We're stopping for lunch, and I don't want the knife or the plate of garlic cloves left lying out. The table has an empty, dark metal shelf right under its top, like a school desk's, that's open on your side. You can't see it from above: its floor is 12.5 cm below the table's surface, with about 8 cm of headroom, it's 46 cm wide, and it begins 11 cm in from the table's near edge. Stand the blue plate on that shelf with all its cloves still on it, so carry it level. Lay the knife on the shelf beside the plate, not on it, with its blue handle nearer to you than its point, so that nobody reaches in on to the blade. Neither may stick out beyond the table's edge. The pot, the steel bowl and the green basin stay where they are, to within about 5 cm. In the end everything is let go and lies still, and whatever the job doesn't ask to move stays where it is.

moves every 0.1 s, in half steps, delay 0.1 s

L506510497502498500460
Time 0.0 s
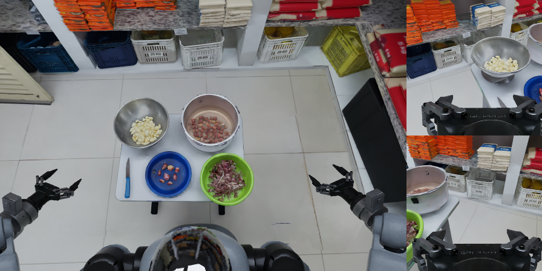C568 R612736314468557576592500539102e610703172 L379738308527559576594501465102e387704167

L513518494504496499460
L519524491506496497460e524474473
L513516496504498497474e513458479
L512522490500496498486
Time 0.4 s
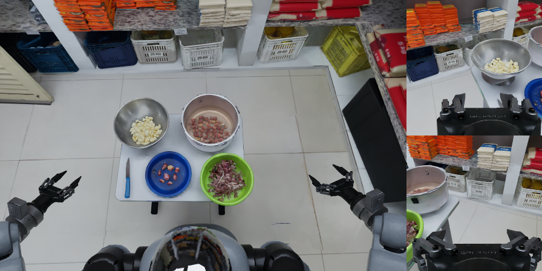C568 R612736314468557576592500539102e610703172 L381741307526557578595501468053e391702163

L515522491504496499494
L519524491506496499500e523486480
L517522493506496497500e521480482
L521526490504496497500
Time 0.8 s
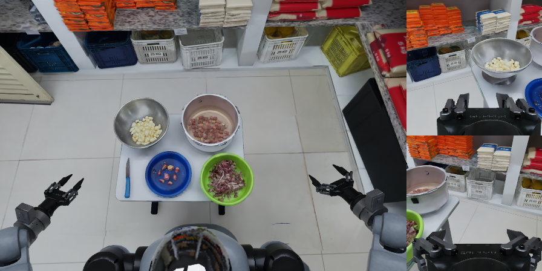C568 R612736314468557576592500539102e610703172 L383745306524554581596501471047e394700160

L519524491504496497500
L517518493504498497500
L513518496504496499500
L515522493506494499500
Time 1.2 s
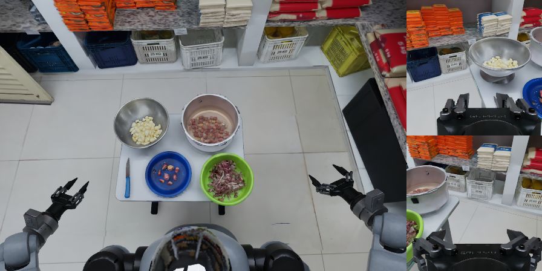C568 R612736314468557576592500539102e610703172 L386750304522551583597501474047e399700157

L519522493506496497500
L517522493506496497500
L517522493506496499500
L519522493506496497500
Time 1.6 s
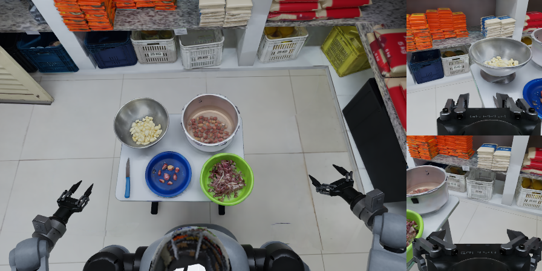C568 R612736314468557576592500539102e610703172 L389754302520548585597501476047e404702155

L517522493506496497500
L515520493506496499500
L515520493504496499500
L517520493506494497500
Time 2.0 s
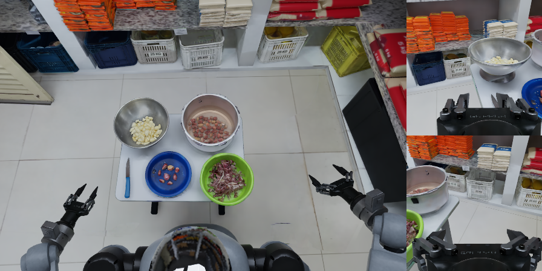C568 R612736314468557576592500539102e610703172 L392760300518545588598501480047e411704153

L517520493506494497500
L517522493506496499500e515494493
L517522495506496499500e509488494
L516528489504496497500
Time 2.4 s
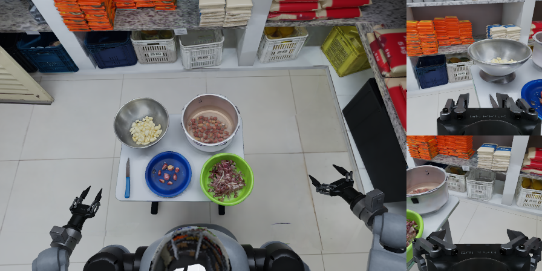C568 R612736314468557576592500539102e610703172 L395764299515540590599501483047e415704151

L514526489504494497500
L511524492504494499500
L513522494506496499500e498486498
L511524496506496497500e488482500
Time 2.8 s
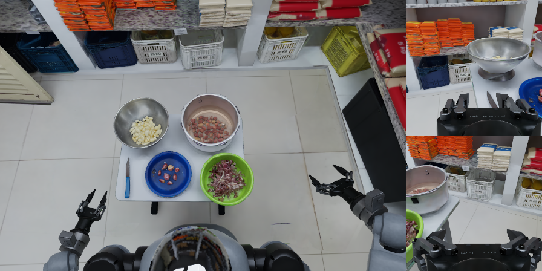C568 R612736314468557576592500539102e610703172 L398768298512536592599501486047e419704150

L515530491502496498500
L515528493502494500500
L513526496504494499500e496496501
L513524496506496497500e482490503
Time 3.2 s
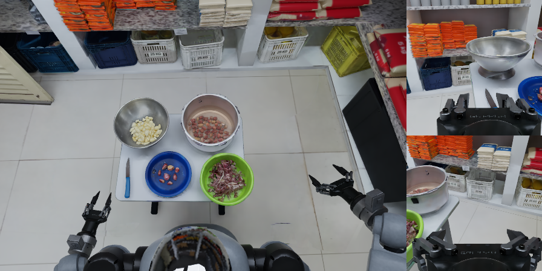C568 R612736314468557576592500539102e610703172 L401772297510535593599501489047e419703150

L515530491504496497500
L513528492
L512524498502496500500e487502504
L511524502504496499500e477500508
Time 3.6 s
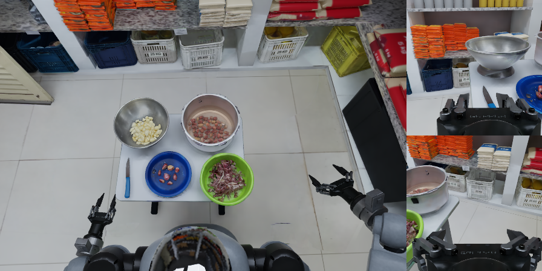C568 R612736314468557576592500539102e610703172 L404777296508532595600500492047e418704150

L516530499502496500500
L512530500502496500500
L513526504504496497500e489514508
L511528502502494500500e481512509
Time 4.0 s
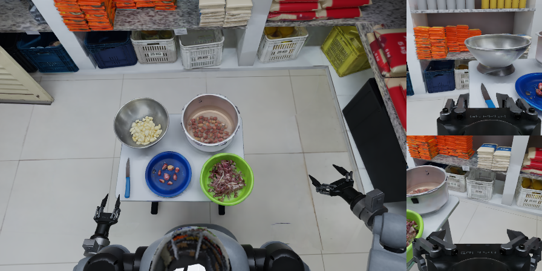C568 R612736314468557576592500539102e610703172 L406782296505529595600500495047e416706151

L516530501502496500500
L514524501
L509524503502496500500
L507522505e483514509
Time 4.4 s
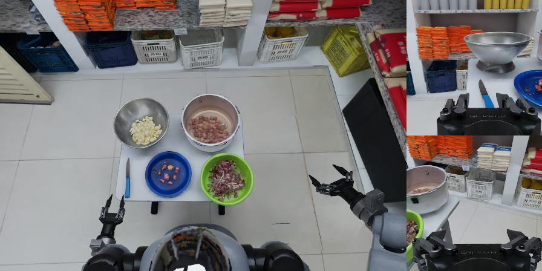C568 R612736314468557576592500539102e610703172 L409787297503528596600500497047e415709153

L509522506e476510512
L509518506500498500500
L509516505
L507516503e489510508
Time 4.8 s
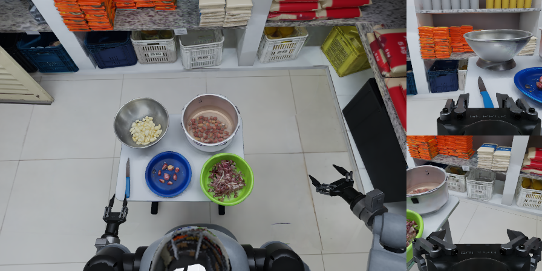C568 R612736314468557576592500539102e610703172 L411791298501527596600500499047e413712154

L505516503e483508509
L507514503502498500500
L505510503
L504512501e489506506
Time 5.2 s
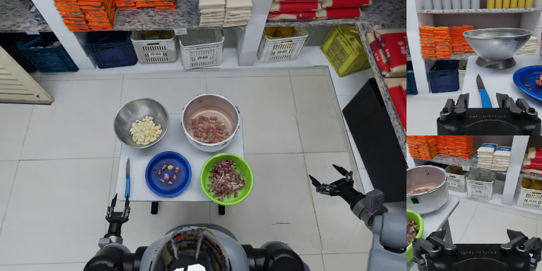C568 R612736314468557576592500539102e610703172 L413794298500526596600500500047e412714155

L503510504e485504507
L505508503
L502506502
L503508504
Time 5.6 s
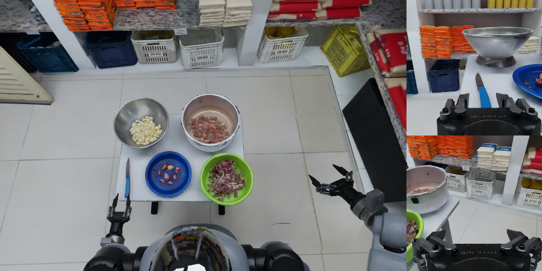C568 R612736314468557576592500539102e610703172 L413795299500526596600500500047e411716156

L503510504
L503510504500498500500
L503510504
L505510503e491506506
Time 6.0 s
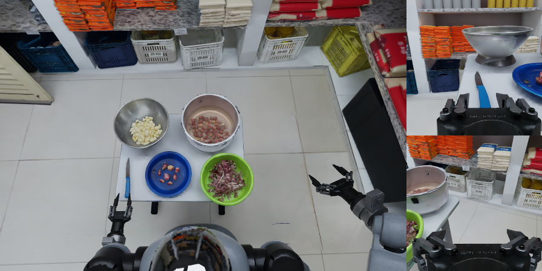C568 R612736314468557576592500539102e610703172 L414797300499526597600500501047e411717157

L503510504e489506508
L505510503500498500500
L502506502
hold
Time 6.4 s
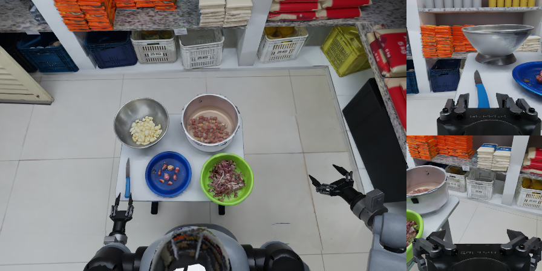C568 R612736314468557576592500539102e610703172 L415798300498526597600500502047e411719157

hold
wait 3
L501504504
L501506506
L499506506
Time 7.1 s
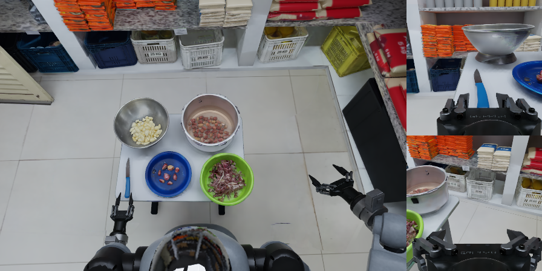C568 R612736314468557576592500539102e610703172 L415799301498526597600500502047e411720158

L499506504
L501506506
L501506508500498500500
L501506508
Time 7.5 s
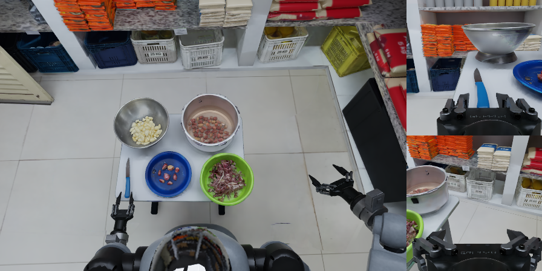C568 R612736314468557576592500539102e610703172 L415800302498526596600500502047e411721158

L501504506e485504509
L499506506e483504509
L501506506
L501506506500498500500
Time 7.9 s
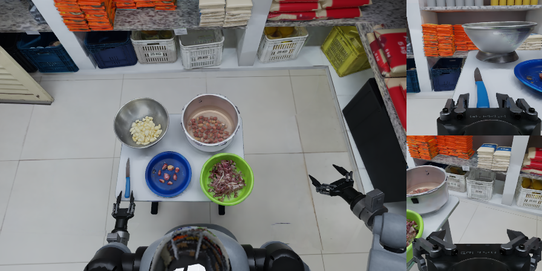C568 R612736314468557576592500539102e610703172 L415801303497526596600500503047e410723160

L501504506
L501506504
L500508500
L500510500
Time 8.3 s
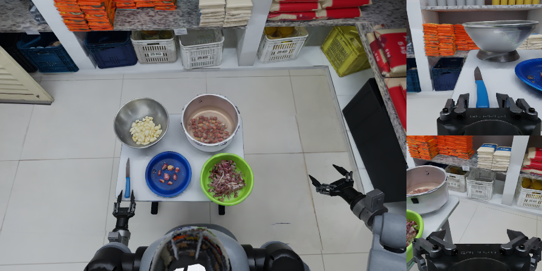C568 R612736314468557576592500539102e610703172 L415803304496526596600500504047e410724160

L500510500e491504506
L500510500e491504506
L500510500
L500508500
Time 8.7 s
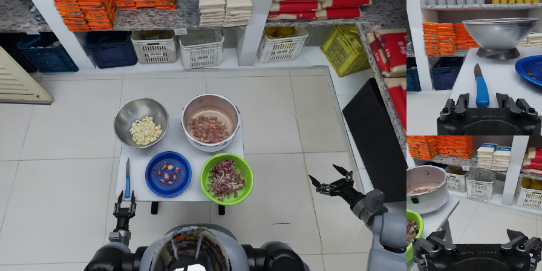C568 R612736314468557576592500539102e610703172 L415804304496526596600500504047e410725161

L500510500
L500514498
L500500500
L500500500500500500500
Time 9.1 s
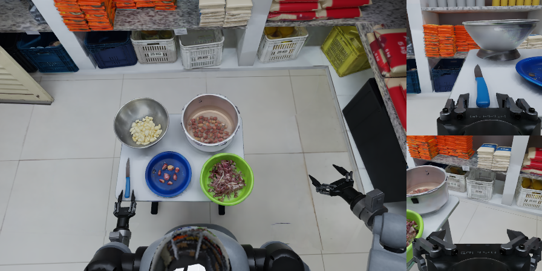C568 R612736314468557576592500539102e610703172 L415804305496525597600500504047e410726162

hold
hold
hold
hold
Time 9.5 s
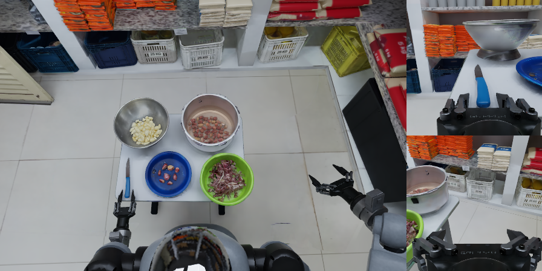C568 R612736314468557576592500539102e610703172 L414804305496525597600500504047e410726162

L500500500500500500460
L500500500500500500460
L500500500500500500465
L500500500500500500480
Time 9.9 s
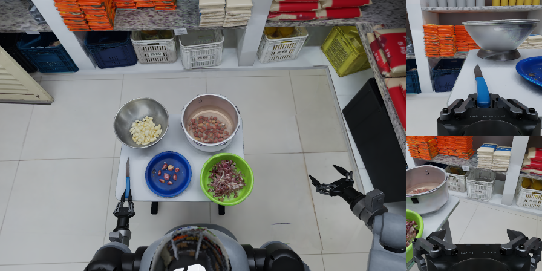C568 R612736314468557576592500539102e610703172 L415804305496525597600500504021e409726162

L491488495500500500480
L482476491500500500480
L478468492
L481466497
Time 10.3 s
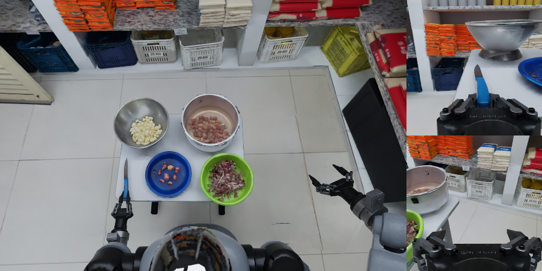C568 R612736314468557576592500539102e610703172 L412803303496526597600500505021e409724161

L490478500
L498488502
L500492502
L500492502
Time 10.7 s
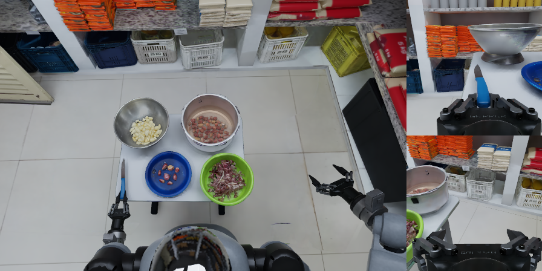C568 R612736314468557576592500539102e610703172 L410800303496525597600500504021e407721160

L500494502
L501494504
L500494502
L500496502
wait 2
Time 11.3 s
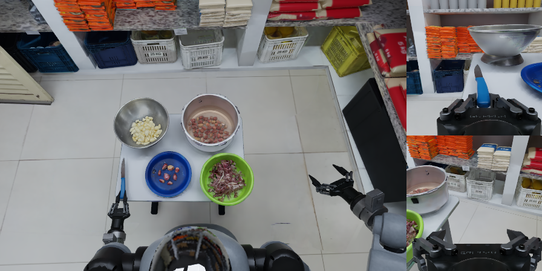C568 R612736314468557576592500539102e610703172 L411799303496525597600500504021e407720160

hold
L489500496
L476500492500504500490
L469504487
L476506490498502500490
L478506490498504500490
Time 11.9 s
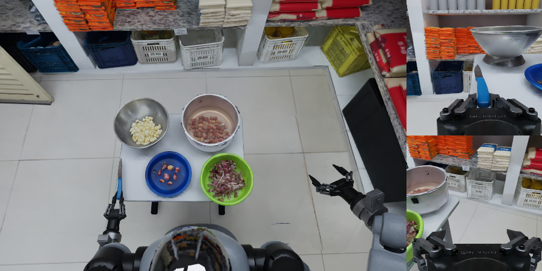C568 R612736314468557576592500539102e610703172 L407799302498525597600500502021e404718160

L474504488
L469506485498504502490e501492496
L471506487e505494495
L465506486498502500490
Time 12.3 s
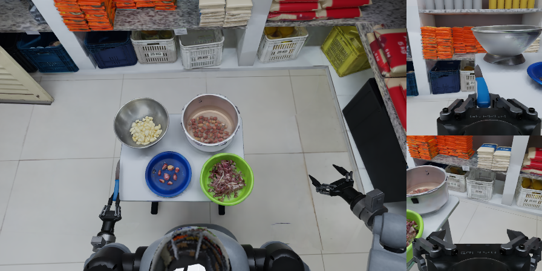C568 R612736314468557576592500539102e610703172 L402799300501525597600500499021e402716161

L469506485498504500490
L471506487e502498498
L475512486498504500490e509506496
L475518484498504500490
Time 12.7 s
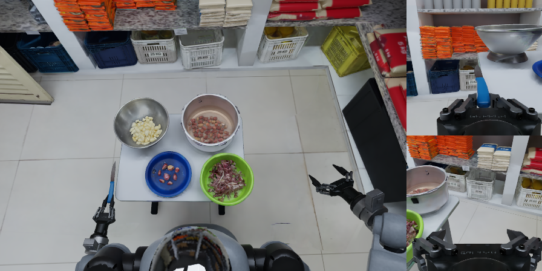C568 R612736314468557576592500539102e610703172 L397800297505526597600499495021e401715161

L471518485498504500490
L473520486498504500490
L473520485498504502490e512516500
L475520484498504500490e520520496
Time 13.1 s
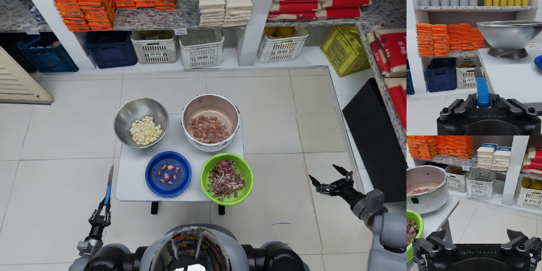C568 R612736314468557576592500539102e610703172 L393802295508526596600500492021e400715162

L473520485498504500490
L473518486
L481522487498502500490e513520502
L489526486498504500490e522528500
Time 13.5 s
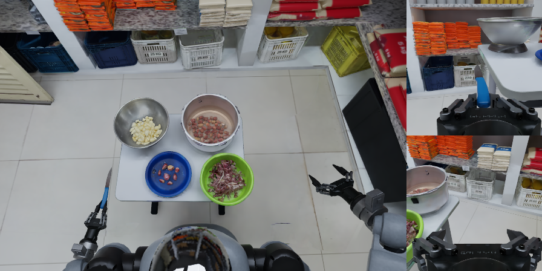C568 R612736314468557576592500539102e610703172 L389805292511527596599500488021e401718162

L487530486
L487530486498502500490
L491530485498504500490
L493532485498504500490e519530507
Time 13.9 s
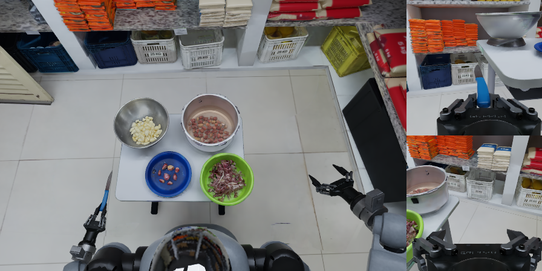C568 R612736314468557576592500539102e610703172 L387810290514527595599500485021e403722163

L493532485498504500490e529536505
L487530486
L492528487498502500490
L505528485498504500490
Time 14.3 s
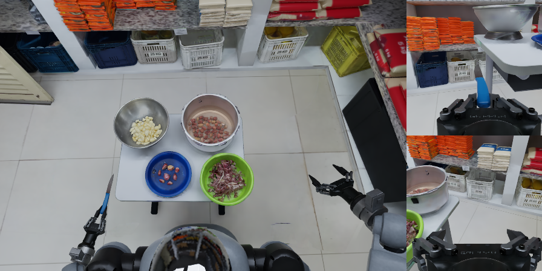C568 R612736314468557576592500539102e610703172 L386816287517528594598500482021e407728164

L510530486e529530505
L512530486498504500490e538536505
L506528489
L502528489498502500490
